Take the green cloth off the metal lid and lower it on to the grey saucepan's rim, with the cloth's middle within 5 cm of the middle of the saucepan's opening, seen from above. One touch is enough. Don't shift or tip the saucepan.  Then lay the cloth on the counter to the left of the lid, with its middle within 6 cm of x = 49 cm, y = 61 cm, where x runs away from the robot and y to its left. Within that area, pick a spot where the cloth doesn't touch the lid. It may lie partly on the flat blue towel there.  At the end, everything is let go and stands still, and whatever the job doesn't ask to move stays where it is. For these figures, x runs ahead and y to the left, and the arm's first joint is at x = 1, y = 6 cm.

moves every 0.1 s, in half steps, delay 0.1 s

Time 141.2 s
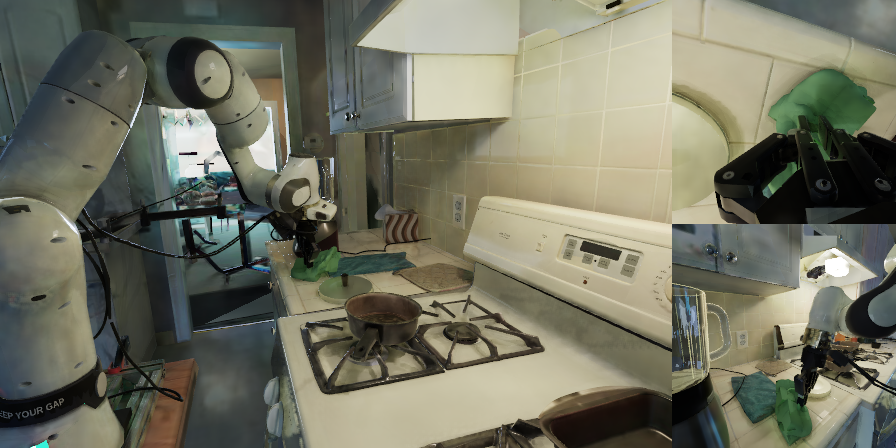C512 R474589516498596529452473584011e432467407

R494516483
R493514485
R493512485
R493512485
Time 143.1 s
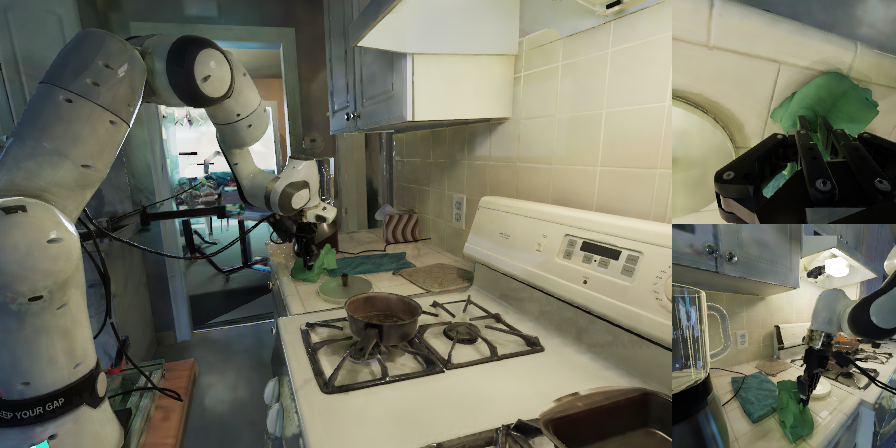C512 R474590514497595530453472584011e432466406

R495508498
R495508498
R495508498
R495508498
R495508498
R495508498
R495508498498498501540
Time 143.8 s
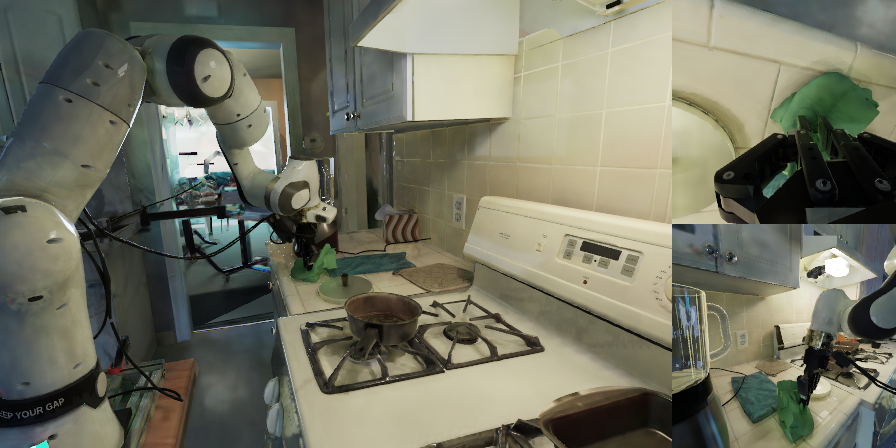C512 R474590514497595530453472584011e432466406

R495508498498498501540
R495508498498500501540
R500502504498500501531
R506494513500500500523
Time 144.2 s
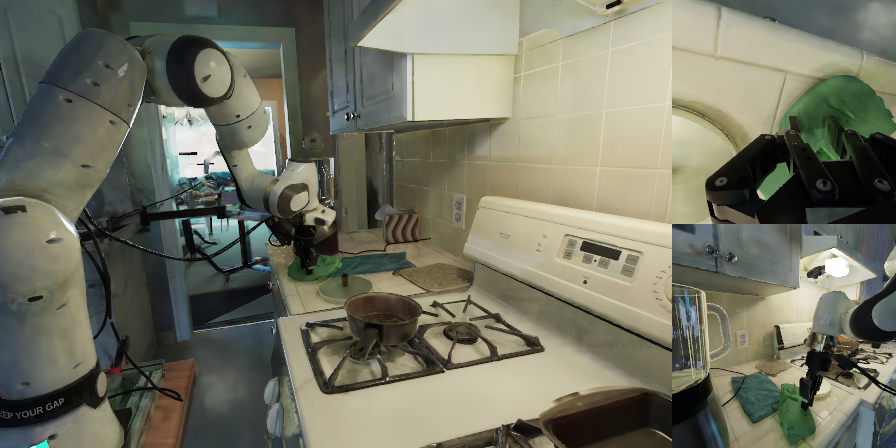C512 R472592512496596528453473584033e432466406

R509490516502500499515
R509490516502500499507
R509490516
R507490516
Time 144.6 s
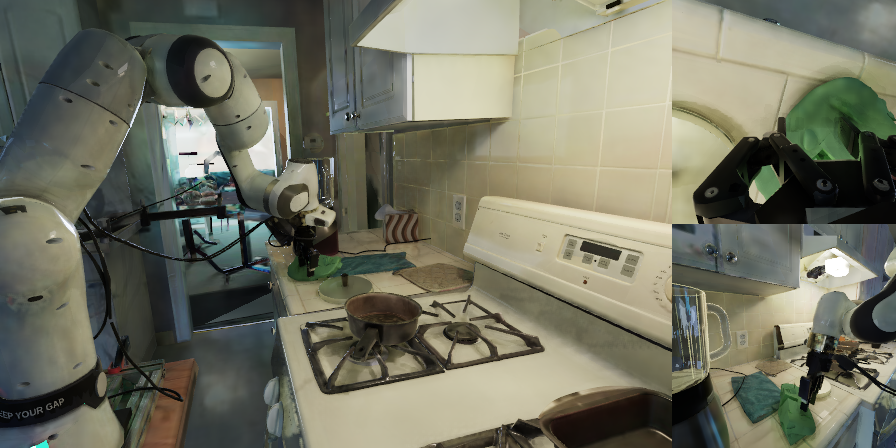C512 R472593512496596528453473584052e432466406

R507490516
R507490516
R507490516
R507490516
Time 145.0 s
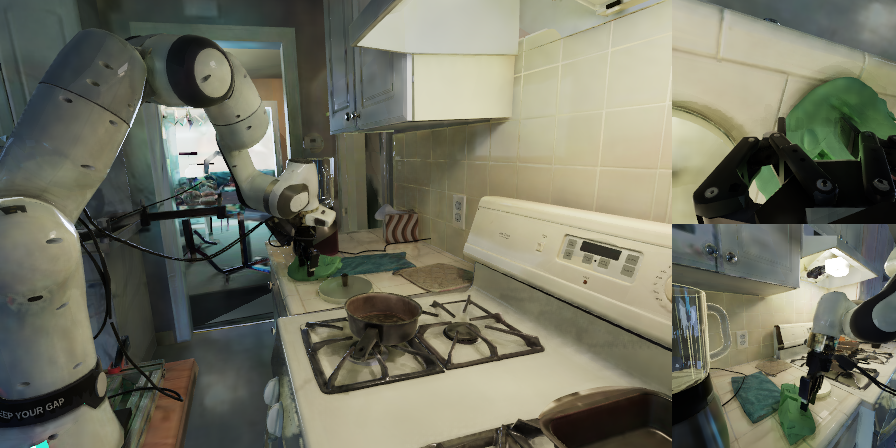C512 R472593512496596528452473584052e433466406

R507492515
R502496510
R499500507
R498488501
